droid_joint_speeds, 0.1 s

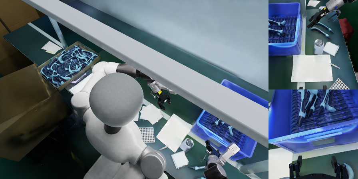R joints -59 48 57 -121 87 41 -6, 352 -476 166, 77 4 -64, -16 -95 -26, 69. L joints -85 23 68 -102 -52 68 -40, 355 -111 302, 3 -62 -79, -100 2 -5, 49. Camera -134 -224 1165, 44 34 -83, 61 -80 0

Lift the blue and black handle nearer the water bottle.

[-0.35, 0.09, -0.02, 0.00, 0.89, -0.11, -0.94, 0.00, 0.00, 0.00, 0.00, 0.00, 0.00, 0.00, 0.00, 0.28]
